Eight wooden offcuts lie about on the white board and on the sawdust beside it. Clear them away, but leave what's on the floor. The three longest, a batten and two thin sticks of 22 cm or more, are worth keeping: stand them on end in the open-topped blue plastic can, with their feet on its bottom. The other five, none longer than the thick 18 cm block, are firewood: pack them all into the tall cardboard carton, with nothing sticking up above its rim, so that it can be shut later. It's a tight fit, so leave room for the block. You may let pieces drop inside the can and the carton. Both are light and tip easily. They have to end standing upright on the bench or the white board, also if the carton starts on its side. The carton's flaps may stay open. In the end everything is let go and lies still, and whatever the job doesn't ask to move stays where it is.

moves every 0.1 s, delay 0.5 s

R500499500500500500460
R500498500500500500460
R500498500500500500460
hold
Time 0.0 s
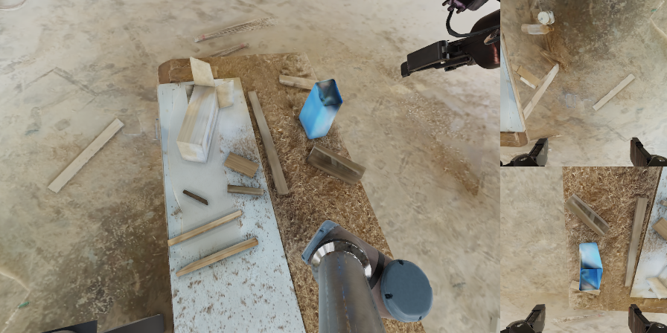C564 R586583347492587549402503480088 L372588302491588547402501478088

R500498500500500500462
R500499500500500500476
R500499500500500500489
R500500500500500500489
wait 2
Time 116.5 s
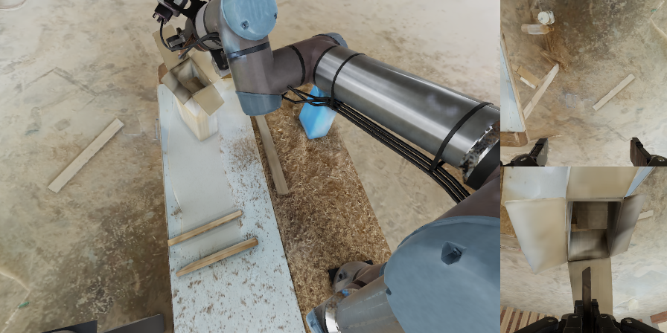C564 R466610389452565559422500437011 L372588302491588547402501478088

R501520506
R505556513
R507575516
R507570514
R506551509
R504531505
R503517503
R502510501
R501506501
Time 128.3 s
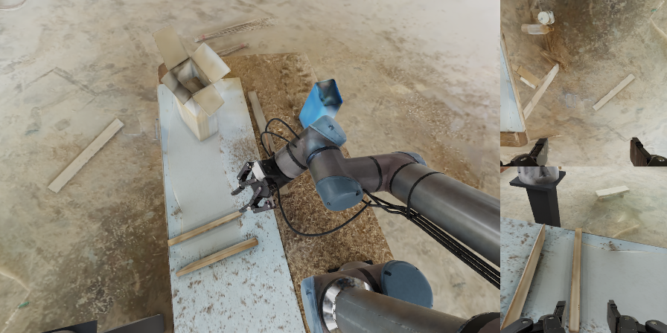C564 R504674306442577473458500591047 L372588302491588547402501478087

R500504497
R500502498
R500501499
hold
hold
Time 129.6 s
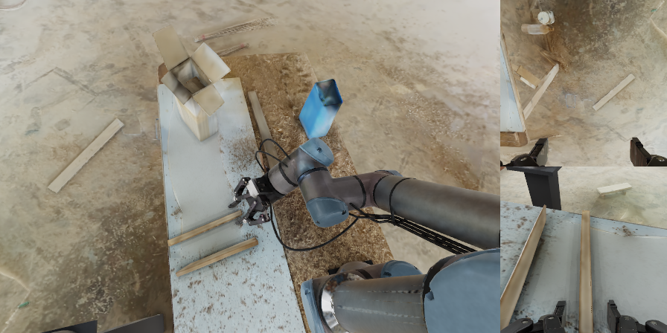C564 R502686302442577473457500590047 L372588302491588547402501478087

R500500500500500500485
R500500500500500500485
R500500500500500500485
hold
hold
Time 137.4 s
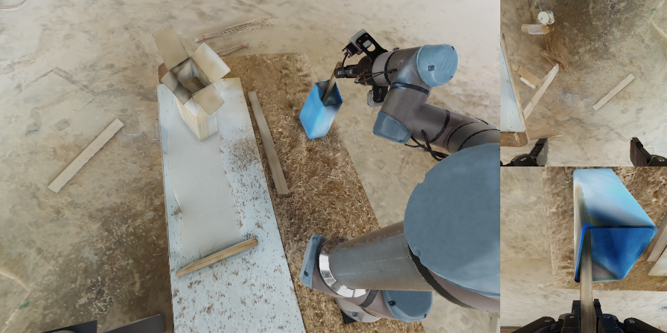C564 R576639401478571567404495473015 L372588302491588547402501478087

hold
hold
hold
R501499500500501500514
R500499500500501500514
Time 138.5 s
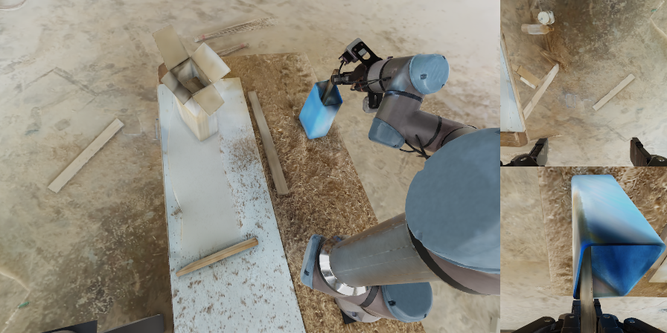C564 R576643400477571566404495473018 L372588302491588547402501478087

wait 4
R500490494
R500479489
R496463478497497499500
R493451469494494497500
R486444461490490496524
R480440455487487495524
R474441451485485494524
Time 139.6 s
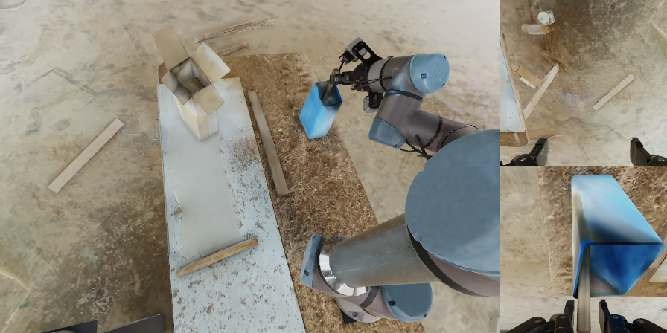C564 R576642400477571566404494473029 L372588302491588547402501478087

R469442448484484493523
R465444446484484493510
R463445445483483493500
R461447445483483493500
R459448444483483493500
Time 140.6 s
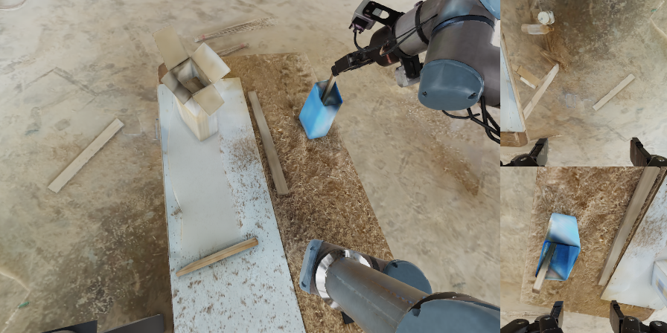C564 R563612376472587541413495452053 L372588302491588547402501478087

R499499498
hold
hold
hold
hold
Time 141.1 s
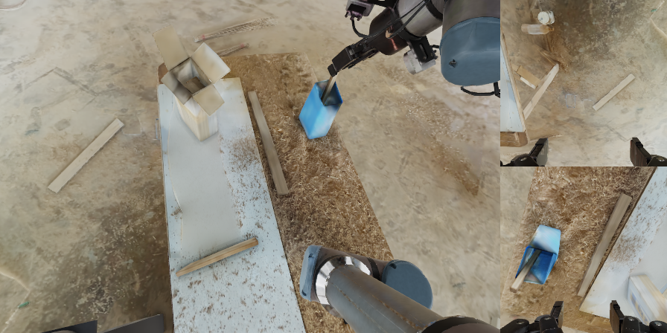C564 R557603367472591530417493444053 L372588302491588547402501478087

R498502501500499500500
R491506500498497499500
R479512497496494498500
R465520494492491496500
R450527489489487495500
R435535483486483492500
R421543475483479490500
R410550466482476487500
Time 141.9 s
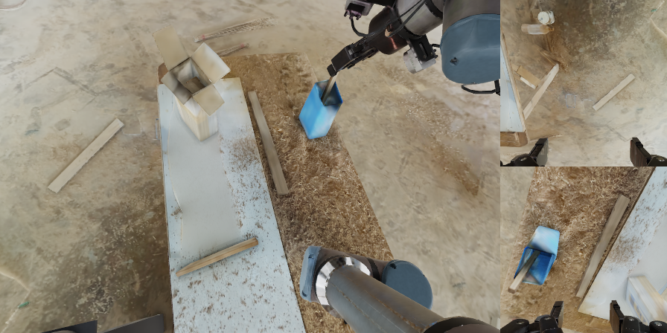C564 R556604366473592529418493444053 L372588302491588547402501478087

R401555455481472484500
R394560444481469480500
R418547453486475484500
R416550443487473482500
R415552433488471479500
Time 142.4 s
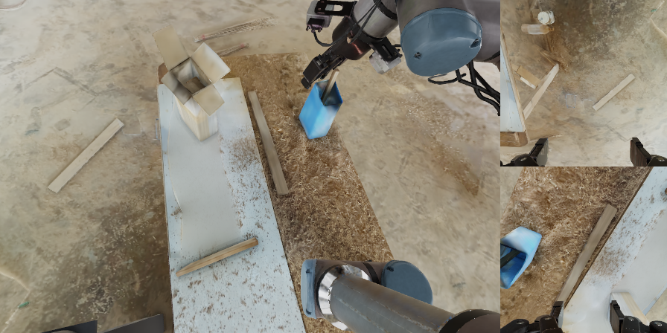C564 R541612362476596514426491433053 L372588302491588547402501478087

R408558418488467475500
R427547431491473480500
R427550421493471478500
R430551412495469476500
R446541428497475481500
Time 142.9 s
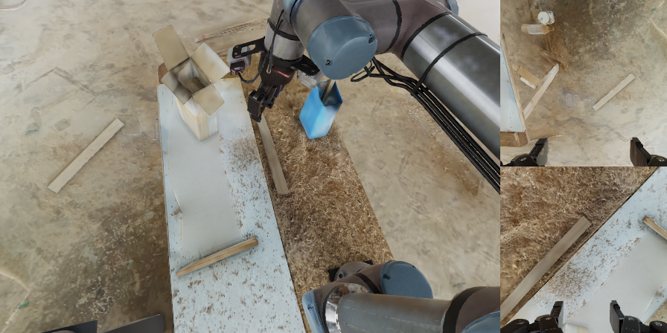C564 R513628347492599492445489417053 L372588302491588547402501478087

R445545417498471479500
R447547408500469478500
R448550397502466476500
R460540416502473481500
R465540413504472481500
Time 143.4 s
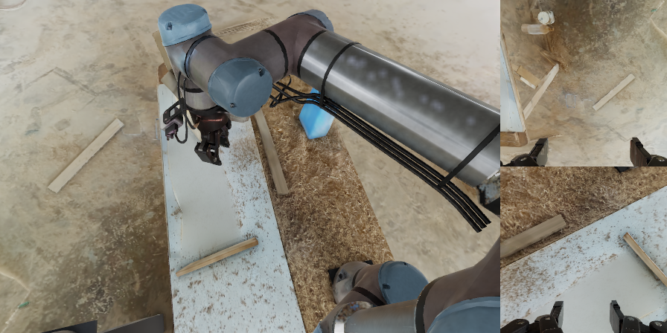C564 R490643324519597485471491405053 L372588302491588547402501478087

R470539413505472482500
R473539411506471482500
R477538412507471483500
R482534420507474485500
R488528434506478488500
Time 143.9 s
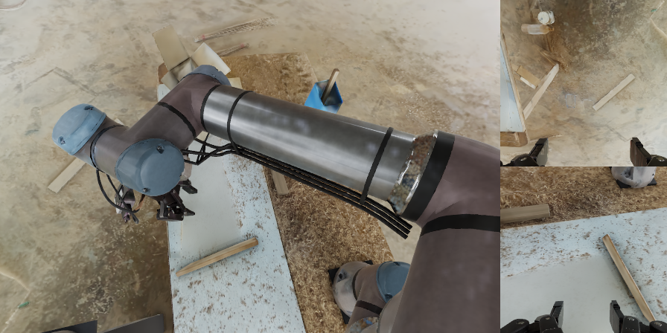C564 R475656297543590495500495400053 L372588302491588547402501478087

R492521451504484491500
R496513469503490494500
R498508482501494497500
R499504491501497498500
R499502496
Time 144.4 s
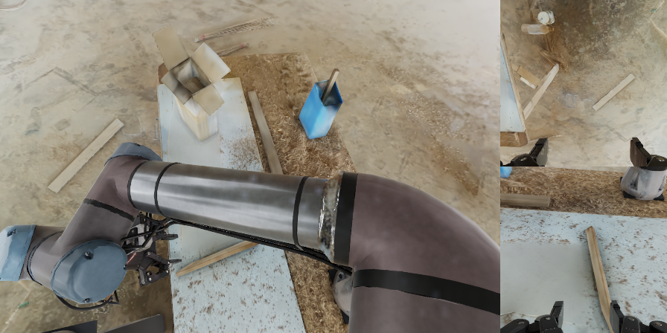C564 R468667272557581515528499404053 L372588302491588547402501478087

R500502498
hold
hold
hold
hold
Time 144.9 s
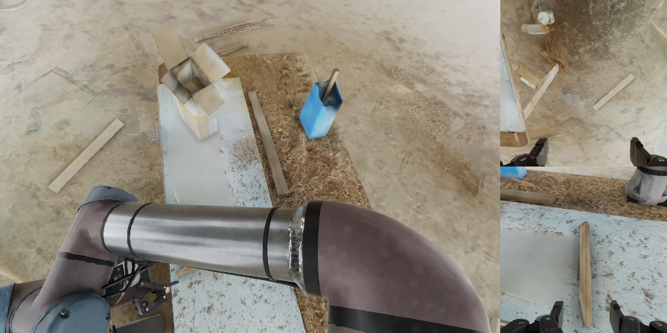C564 R466671262559577524538500408053 L372588302491588547402501478087

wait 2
R507515504
R522542510
R530556513
R527550512
R520535508
R512520504
R507510502
R503505501
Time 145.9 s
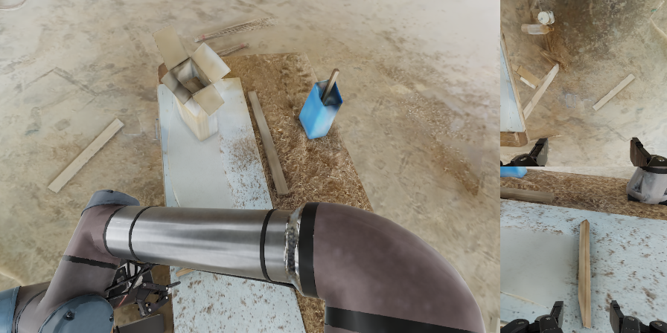C564 R468675263560576525539500408053 L372588302491588547402501478087

R502502501
hold
hold
hold
hold
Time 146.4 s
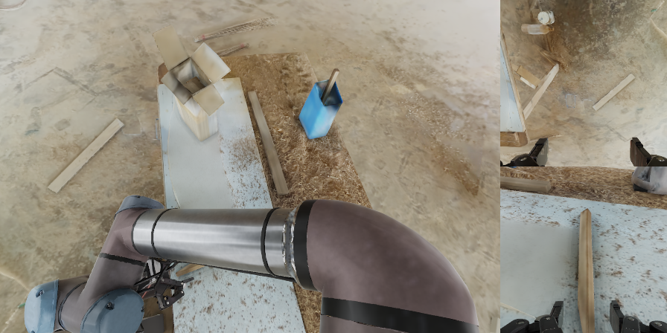C564 R474685265560576525538500408053 L372588302491588547402501478087

hold
R499499500500500500460
R499499500500500500460
R499499500500500500460
hold
R500500500500500501461
R500500500500500500475
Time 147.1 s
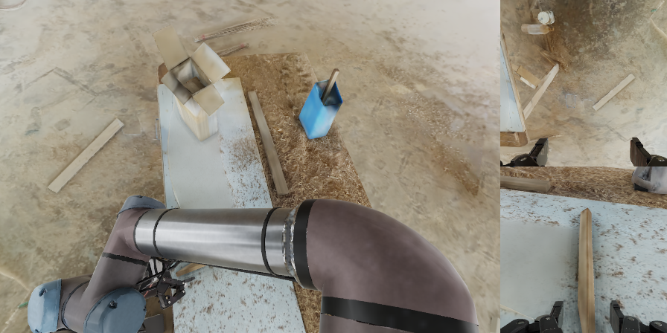C564 R474686265560576525538500408053 L372588302491588547402501478087

R500501500500500500481
R500501500500500500481
R500501500500500500481
R500501500
R501500500
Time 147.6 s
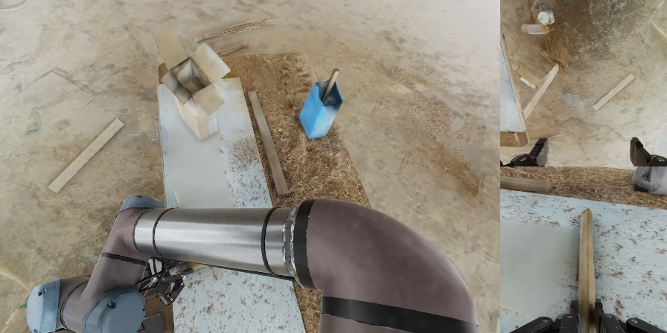C564 R474686265560576525538500408019 L372588302491588547402501478087

R501500500
hold
R503490503
R505479506
R513464515502503504490
R518451523504507508490
R525445532507511514490
R530443537509515518490
R533443542510517521490
R535444544511519522490
R536446546511519523490
R537447547512520523490
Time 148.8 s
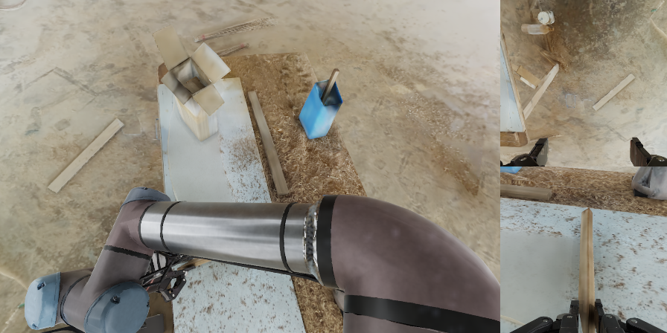C564 R476679268558578524536502407019 L372588302491588547402501478087

R538448547512520523490
R539449548512520523490
R539449549512520524490
R539450549512520524490
R539450549512520524490
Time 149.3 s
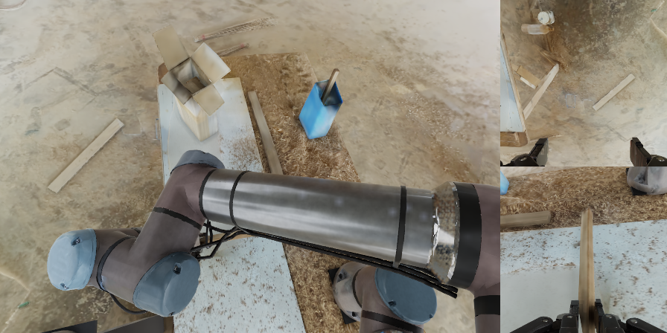C564 R485662281545586523518517403019 L372588302491588547402501478087

R540451550512520524490
R540451550512520523490
R540451550512520523490
R540451550512520523490
R540452551512520524490
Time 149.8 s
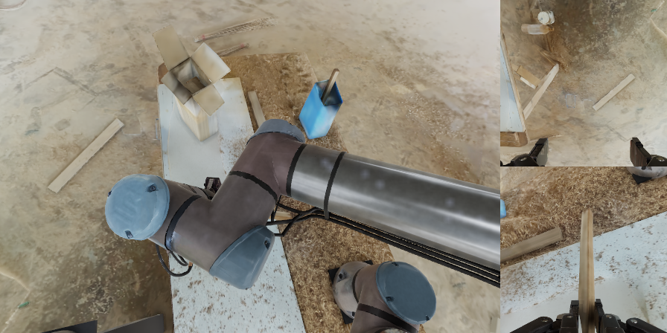C564 R496647296527592527492530405019 L372588302491588547402501478087

R541452551512520524490
R541452551512520524490
R541452551512520523490
R541452551512520523490
R541452552512520523490
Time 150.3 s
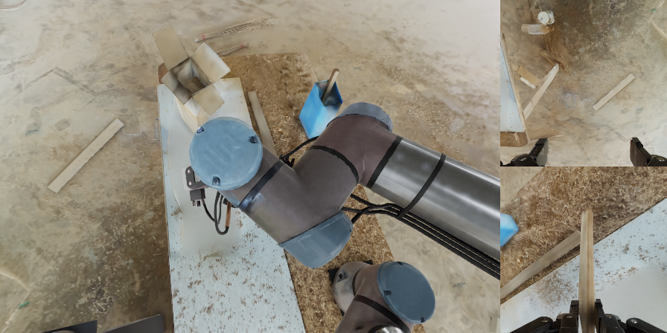C564 R507632311510594534464535413019 L372588302491588547402501478087

R541452552512520523490
R542453552512520524490
R542453552512520524490
R542453552513520524490
R542453552513520523490
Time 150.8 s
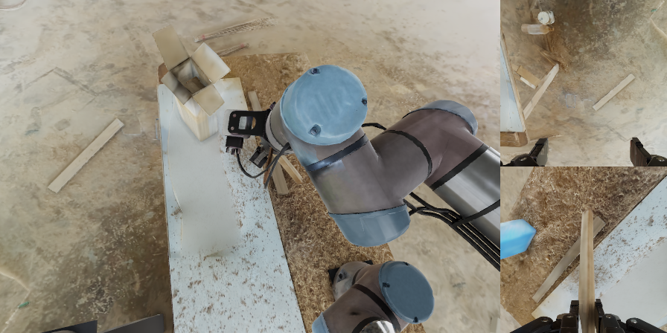C564 R519618327495590544439532428019 L372588302491588547402501478087

R542453552512519523490
R542453552512519523490
R542452553512519523490
R543451553512520524490
R533462540510515518490
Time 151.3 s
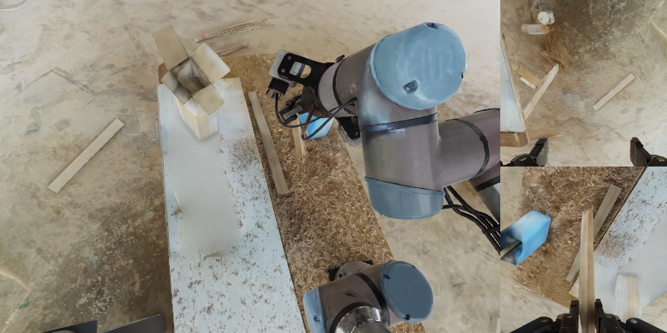C564 R531604343484581556419522446019 L372588302491588547402501478087

R523474528507511512490
R513485516504506507490
R507492508502503504490
R503496504
R501498502
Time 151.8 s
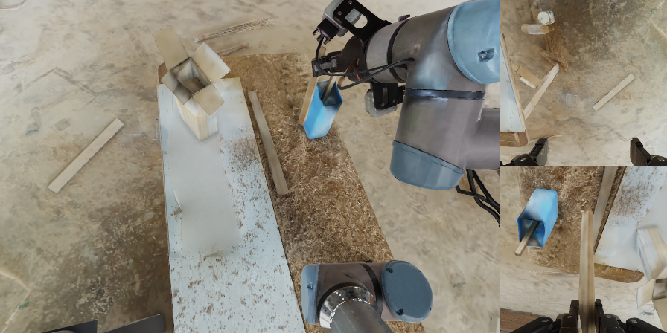C564 R543591359479569569406506466019 L372588302491588547402501478087

hold
hold
hold
hold
hold
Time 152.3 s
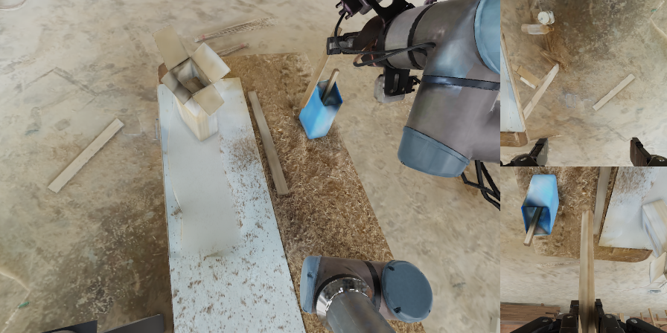C564 R547586364478564574404499472019 L372588302491588547402501478087

R511504518
R540514559499500499490
R574526597
R569524589
R573525584
R553518556
R535512535
R521507519
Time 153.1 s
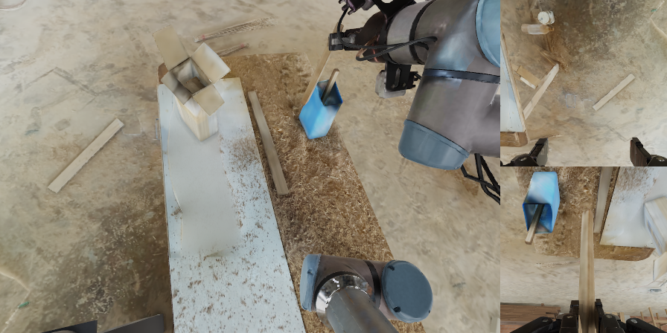C564 R550587370478564573404498473019 L372588302491588547402501478087

R511503510
R505501505
R503500502
hold
hold
